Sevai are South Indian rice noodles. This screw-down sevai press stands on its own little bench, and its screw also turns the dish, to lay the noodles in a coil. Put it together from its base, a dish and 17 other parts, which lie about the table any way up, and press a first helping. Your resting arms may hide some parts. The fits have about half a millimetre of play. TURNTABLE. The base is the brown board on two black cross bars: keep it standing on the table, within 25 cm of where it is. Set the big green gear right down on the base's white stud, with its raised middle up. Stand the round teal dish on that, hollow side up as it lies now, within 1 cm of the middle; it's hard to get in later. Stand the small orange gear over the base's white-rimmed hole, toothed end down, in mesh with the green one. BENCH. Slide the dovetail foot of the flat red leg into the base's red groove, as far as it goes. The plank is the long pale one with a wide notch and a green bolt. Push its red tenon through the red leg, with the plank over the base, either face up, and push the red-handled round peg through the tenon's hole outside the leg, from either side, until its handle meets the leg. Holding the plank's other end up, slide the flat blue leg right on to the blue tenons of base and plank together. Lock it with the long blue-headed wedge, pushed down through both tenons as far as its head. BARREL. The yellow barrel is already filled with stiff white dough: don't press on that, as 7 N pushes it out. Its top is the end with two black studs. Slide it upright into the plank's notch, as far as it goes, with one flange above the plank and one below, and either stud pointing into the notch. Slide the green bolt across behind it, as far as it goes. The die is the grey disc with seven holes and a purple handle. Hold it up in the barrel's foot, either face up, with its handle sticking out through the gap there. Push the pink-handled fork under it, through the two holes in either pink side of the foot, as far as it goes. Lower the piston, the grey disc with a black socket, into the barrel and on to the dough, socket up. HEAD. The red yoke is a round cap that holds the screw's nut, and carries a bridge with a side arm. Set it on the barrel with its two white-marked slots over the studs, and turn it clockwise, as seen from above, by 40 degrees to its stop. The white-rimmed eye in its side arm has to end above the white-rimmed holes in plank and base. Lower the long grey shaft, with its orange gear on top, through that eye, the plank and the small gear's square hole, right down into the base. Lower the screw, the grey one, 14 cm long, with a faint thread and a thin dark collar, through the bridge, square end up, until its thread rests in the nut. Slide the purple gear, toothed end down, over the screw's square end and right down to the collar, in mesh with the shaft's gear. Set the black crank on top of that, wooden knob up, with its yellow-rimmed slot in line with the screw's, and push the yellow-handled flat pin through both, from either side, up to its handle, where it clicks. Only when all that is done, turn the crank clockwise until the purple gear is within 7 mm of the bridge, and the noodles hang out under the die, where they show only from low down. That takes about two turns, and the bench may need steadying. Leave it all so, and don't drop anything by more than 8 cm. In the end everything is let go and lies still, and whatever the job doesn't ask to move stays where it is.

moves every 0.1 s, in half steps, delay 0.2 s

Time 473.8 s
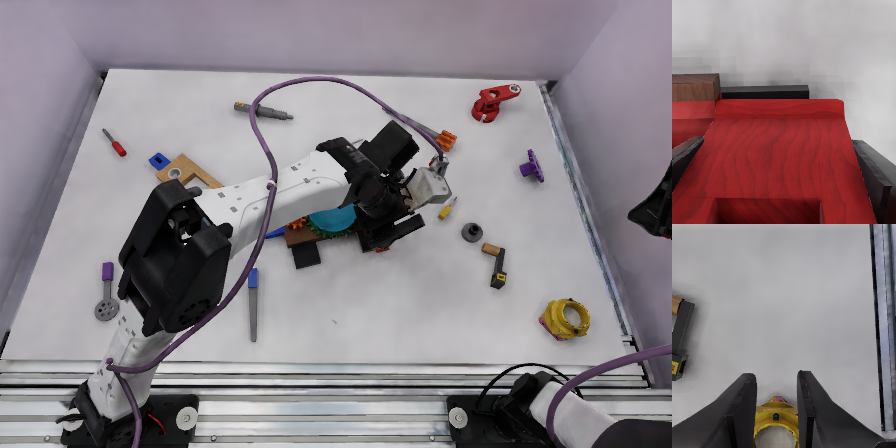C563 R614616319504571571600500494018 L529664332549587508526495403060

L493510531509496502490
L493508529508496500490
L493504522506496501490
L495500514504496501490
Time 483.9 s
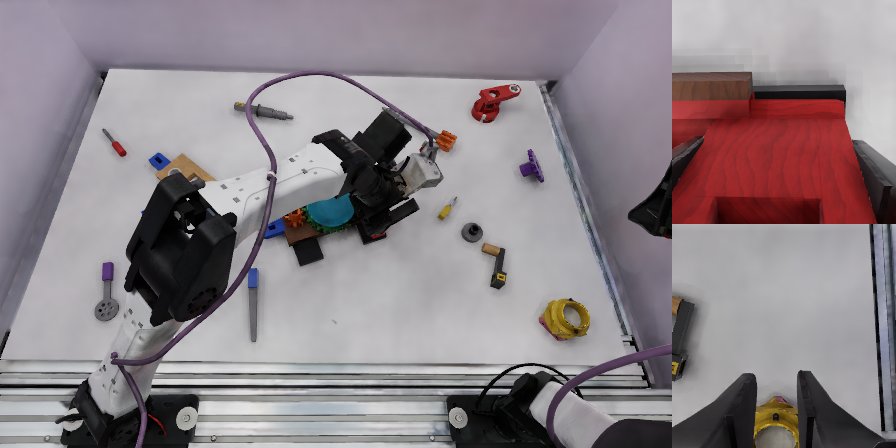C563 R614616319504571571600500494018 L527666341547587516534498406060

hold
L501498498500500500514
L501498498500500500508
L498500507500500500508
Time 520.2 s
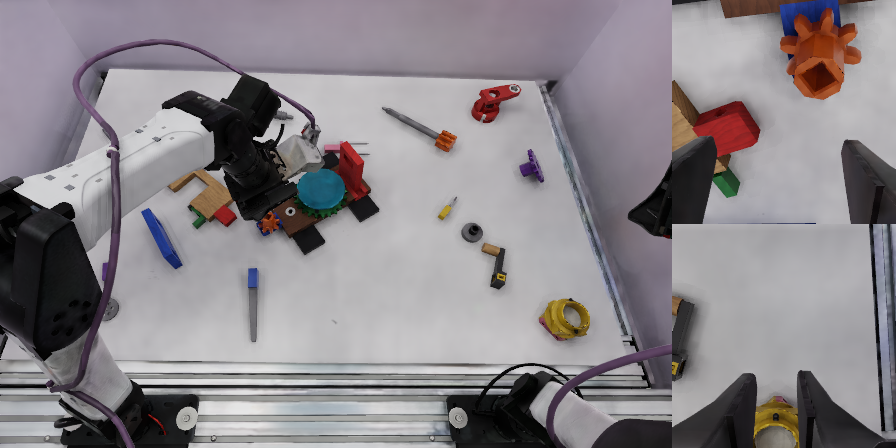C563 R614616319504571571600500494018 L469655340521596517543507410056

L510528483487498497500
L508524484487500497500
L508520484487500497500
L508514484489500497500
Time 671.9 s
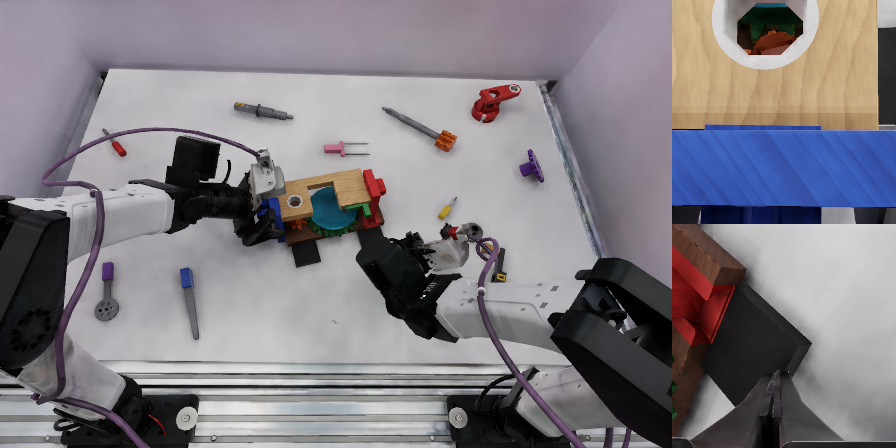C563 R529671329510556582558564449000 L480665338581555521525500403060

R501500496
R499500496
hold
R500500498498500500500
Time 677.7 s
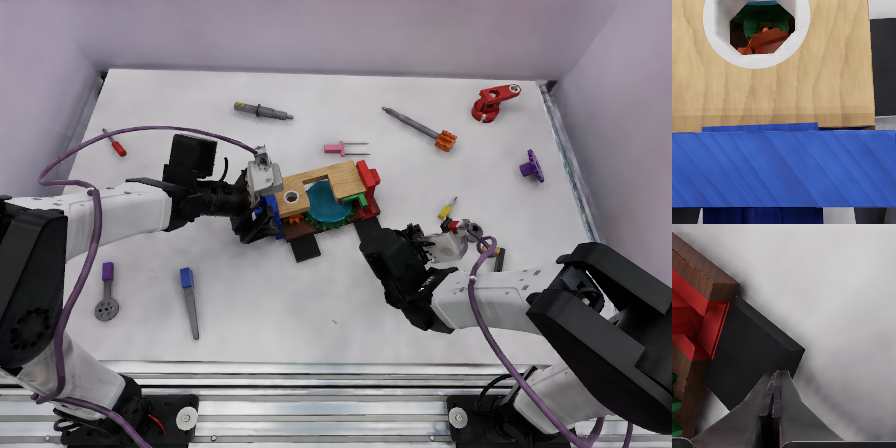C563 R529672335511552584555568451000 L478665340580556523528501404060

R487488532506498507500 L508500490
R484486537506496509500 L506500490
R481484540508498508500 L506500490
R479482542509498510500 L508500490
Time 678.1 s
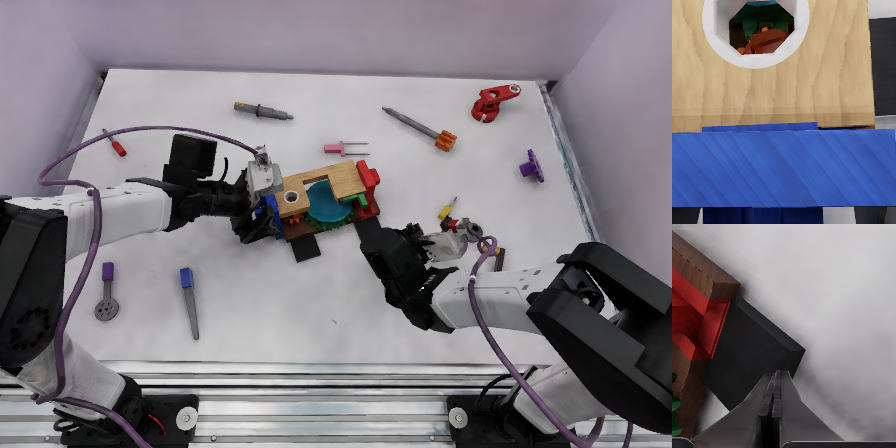C563 R529672335510552585556567451000 L478665340580556523527501404060

R500500500500500500500 L508500490
L508500490
L508500490
L508500490
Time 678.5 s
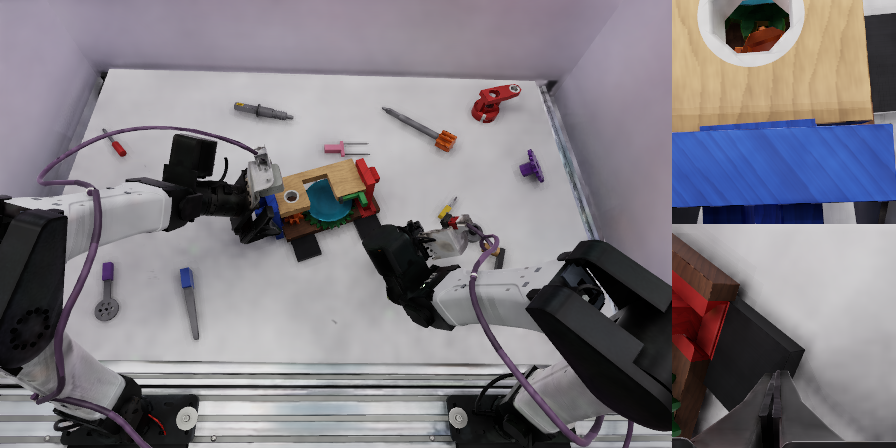C563 R530671336510553584556567452000 L478665340580556523527501404061

L508500490
L508500490
R500500500 L508500490
L508500490
L508500490
L508500490
L508500490
L508500490
L508500490
L508500490
L508500490
L508500490
L508500490
L508500490
L508500490
L508500490
L508500490
R501488498 L508500490
R501478496 L508500490
R502468493 L508500490
R502458493 L506500492
R498446499505500503500 L503500495
R492436502508500506500
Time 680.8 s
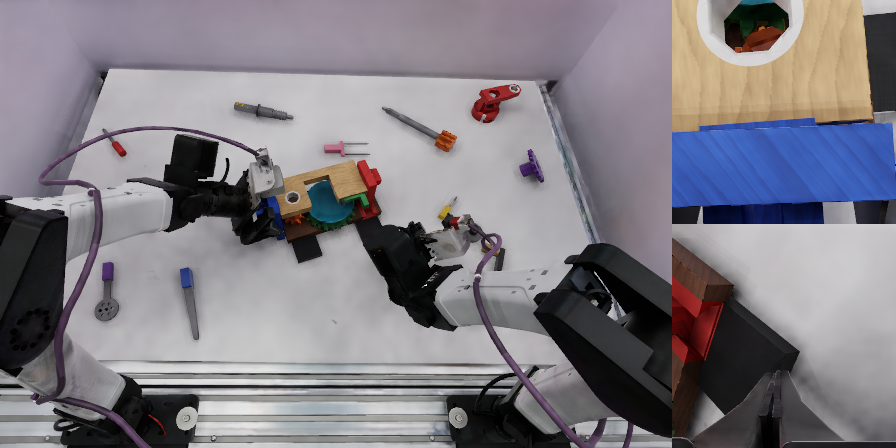C563 R531672334511555583558564450000 L479665339580556522525502403061

R487428507513500509500 L495500503
R484422510513502511500 L492500508498494499490
R480418511515502511500 L492500510500492498490
R481416513515502511500 L492500510500492498490
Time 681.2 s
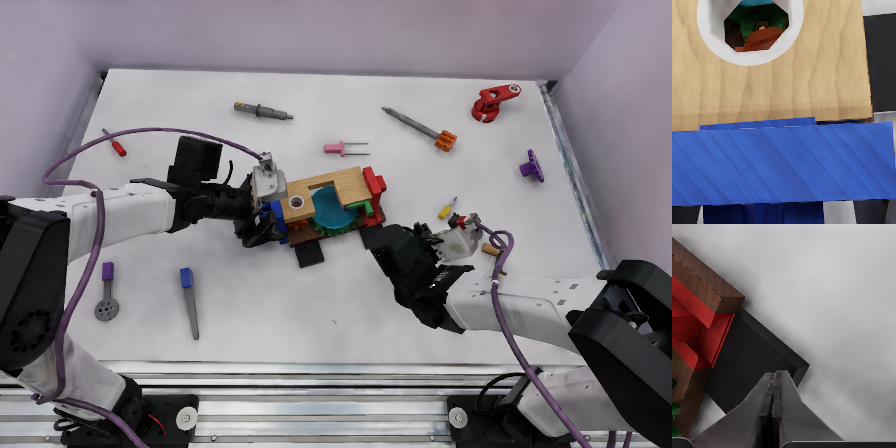C563 R533669332512558581560560448000 L480665337581556518521501402061

R481426515515502513500 L492500510500492498490
R481438515515502513500 L492500510500492500490
R479448515515502513500 L492500510500494500490
R478452518515502513500 L492500510500494502490
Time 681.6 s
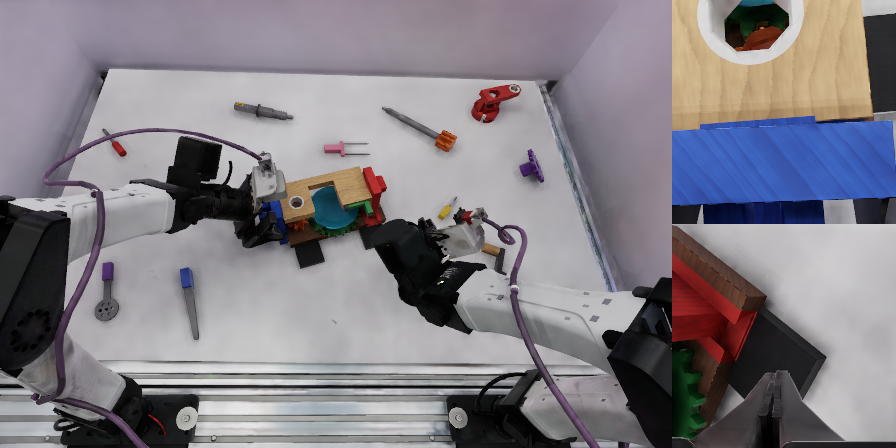C563 R534664331512558581560560448000 L480665337582555518521501402061

R476450520516502515500 L492500510500494502490
R474448521518502514500 L494500510500494502490
R476450520516502515500 L494500510500494502490
R480460517515502511500 L494500510
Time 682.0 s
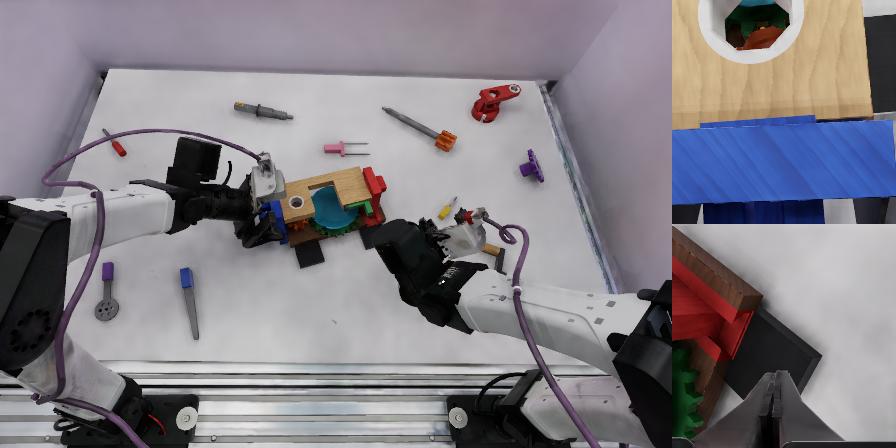C563 R534664331512558581561560448000 L480665337582555518522501402061

R489474513510502508500 L494500510
R498488509507504502500 L494500510
R501496504 L494500508
R503498503 L496500507
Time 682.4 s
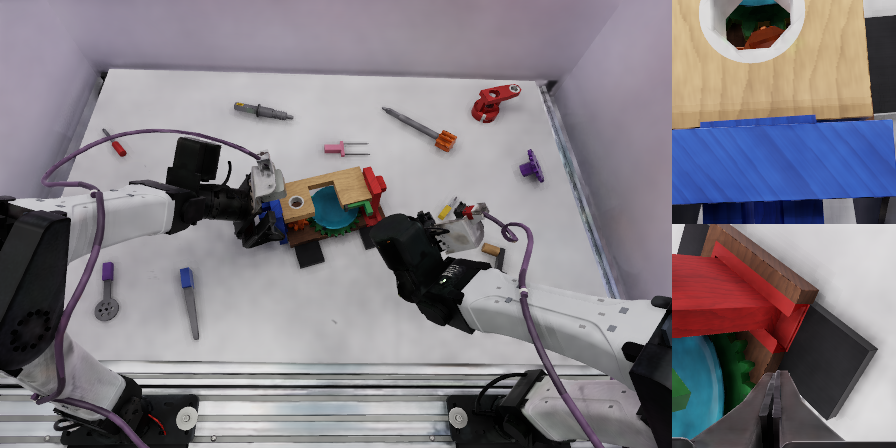C563 R531659333509554584557566451000 L480665337582554519522500402061

L496500507
L498500507
R502504500 L498500507
R502506500 L498500507
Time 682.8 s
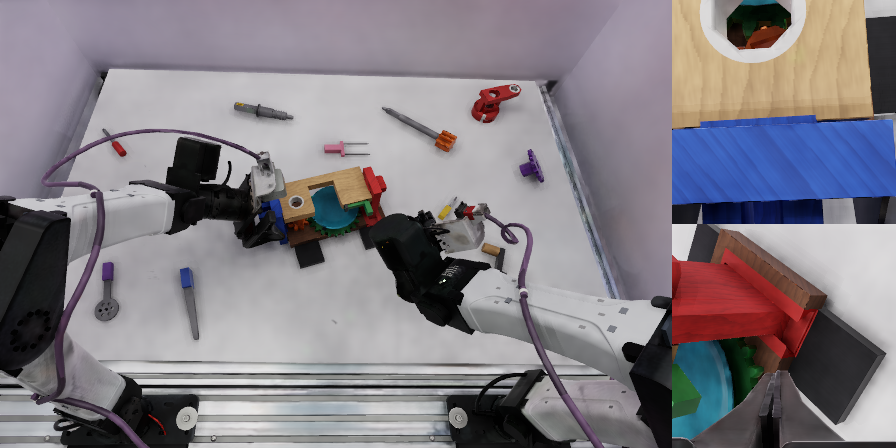C563 R531658333510553584556567452000 L480665337582554519523500403061

R501506498 L498500507
R501506498 L498498507
R500506498 L497498505
R501506498 L497500505
R502506500 L497500505
R501506498 L497498505
R501504498 L497498505
R502504500 L497500505
L497500505
L497500505
L497498505
L499500504
L499500504
R509498504497496497500 L499498502500500502514
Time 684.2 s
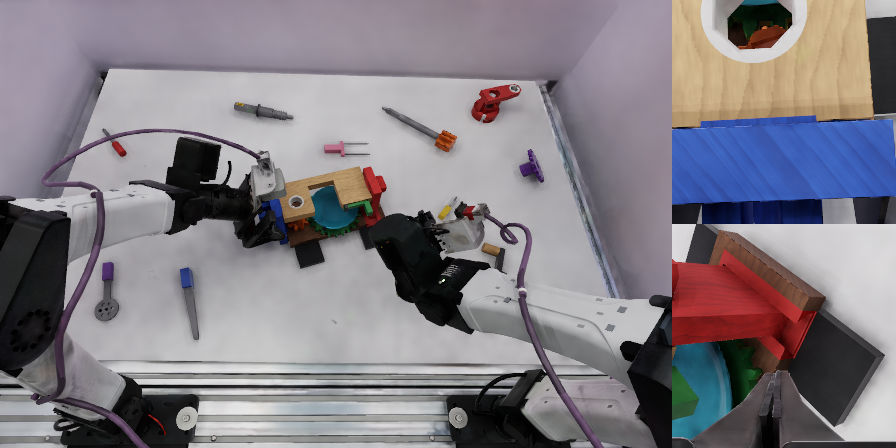C563 R531658333511553584556567451000 L480665337582554519523499403061

R516494508494494491500 L498498500500500500513
R530484513487488482500 L500498500500500500512
R541476517484482475500 L498510492
R551460516478474470500 L484516483491500504500
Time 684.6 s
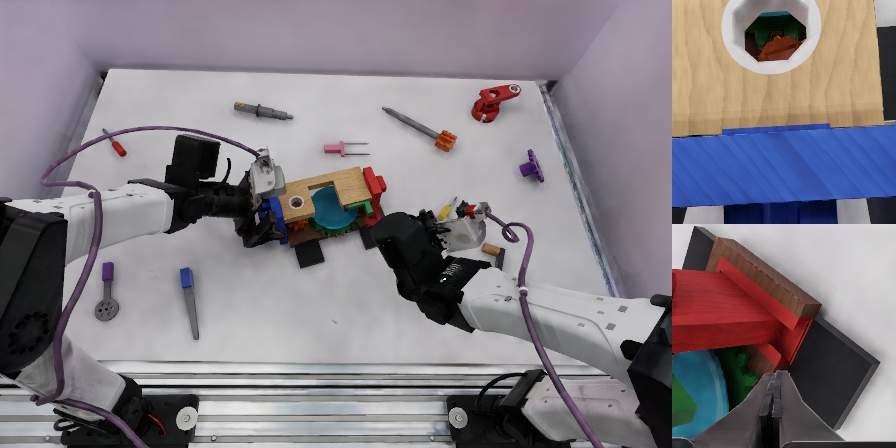C563 R533658334512553584558565451000 L481663339582553521523503403072

R561454512475468465500 L468510479491498504500
R568452502472462464500 L457504476491498504500
R570456493472458462500 L446502472489498505500
R550474484474462469500 L452514473487498505500
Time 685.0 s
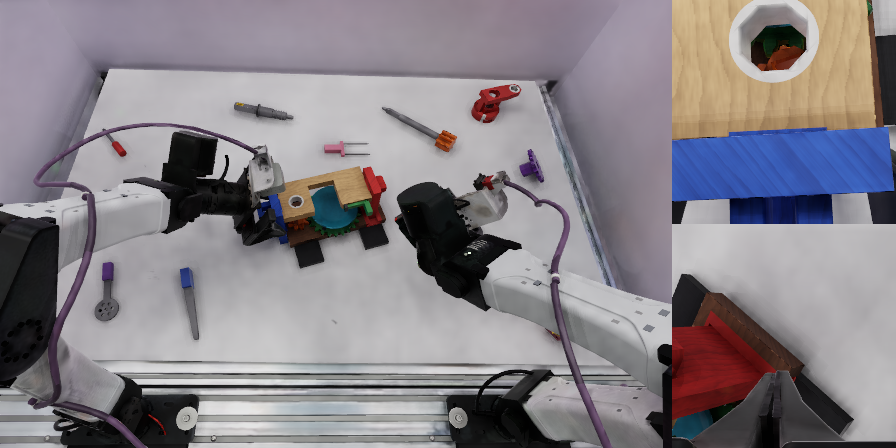C563 R543652340515557581567554449000 L480660339582552522523505403073

R548472478476460471500 L455524466483498506500
R550468475476458471500 L457530461481498507500
R544466477480462476500 L462534456477498506500
R551452475484464477500 L467542440470498505500
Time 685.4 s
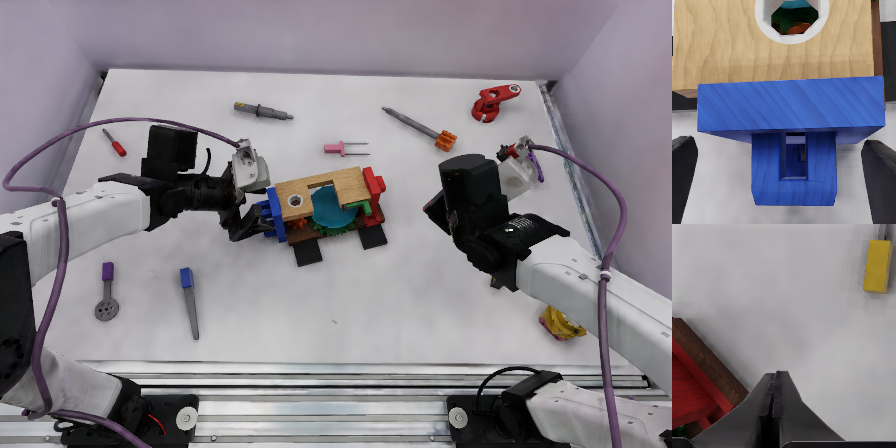C563 R553647340515562577580539453000 L475655340582551526525508404073

R548450470484460477500 L470552427465498507500
R544456469485462479500 L473558424461498508500
R549452465485460479500 L468562413454494507460
R548450459486458479500 L464566406450490508460
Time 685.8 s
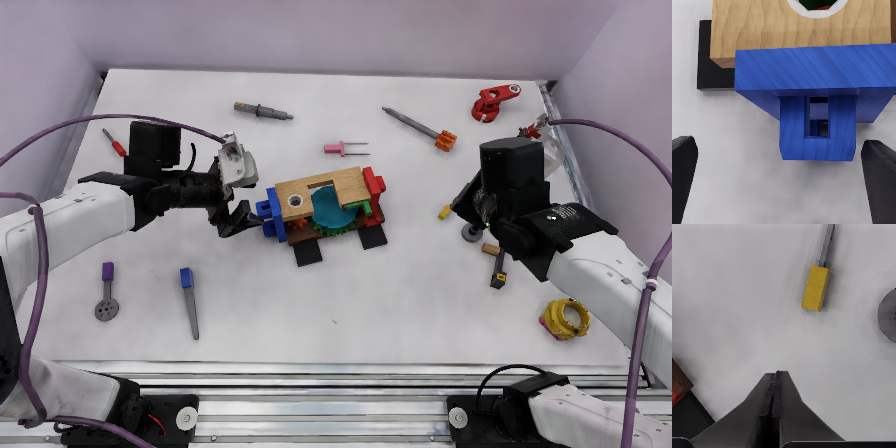C563 R563641338514566574588526460000 L471652340581551529528511405073

R543452458486458479500 L460568405449488511469
R544446452488458478500 L452566397445482511500
R541444449491454480500 L446566390437478513500
R532454453492460483500 L452570390437478511500
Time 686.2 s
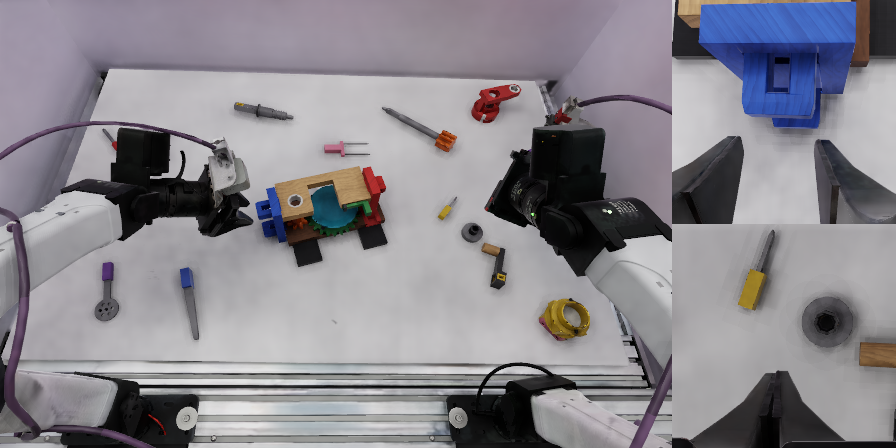C563 R573634335512569572594514470000 L467651334579553530531507405032

R525458453492462485500 L448570383431474513500
R516462455494462485500 L447570377425470514500
R504472466496468491500 L441570370419464516500
R496480476497476497500 L441568368417460516500
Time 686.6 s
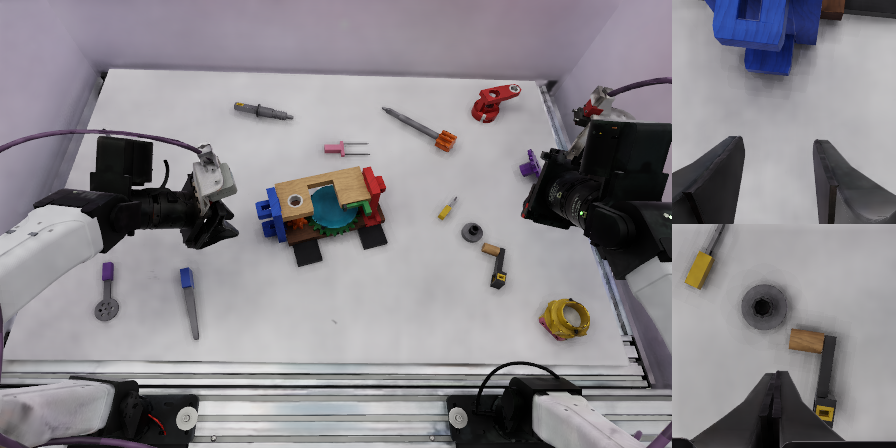C563 R581627329511570571598504481000 L461651327574559531540499408032

R486486487500482500500 L445568369416460517500
R484488492500486502500 L449568368416458517500
R486488495501488504500 L452564374416458517500
R486488495503490503500 L455560377417458516500
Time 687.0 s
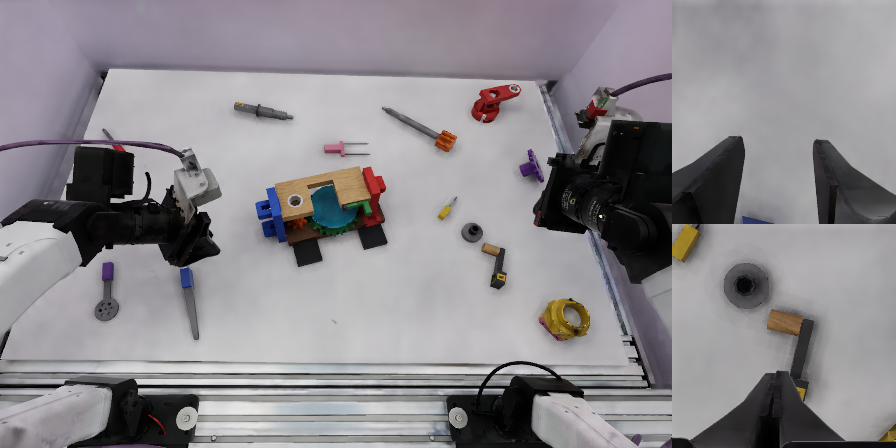C563 R583626326509571570599499488000 L453652319565569532555486418032

R489488497503492503500 L457558385418456518500
R493490498503494503500 L461554390418456518500
R496492499 L463546400422454519500
L463538410425454521500
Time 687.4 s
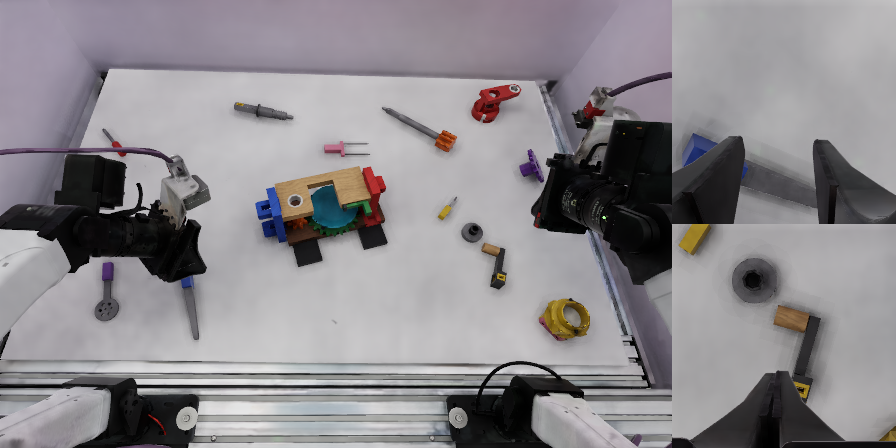C563 R582625326505571570600500492000 L448654311555579528570475433032

L466532422429452520500
L469528432429452522500
L470532435427452522500
L473532439428452524500
